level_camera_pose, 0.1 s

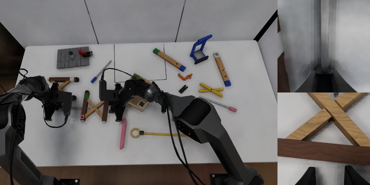R -138 842 323, -51 86 -3, -6 0 100, 29. L -373 848 329, -1 100 0, -3 0 -100, 14. Camera 861, -2 90 43, 100 2 0
R465710331449586497494500600029 L407712332499600500497500400014

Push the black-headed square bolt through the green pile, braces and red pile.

R465710331449586497494500600030 L411712332500600501497501400000
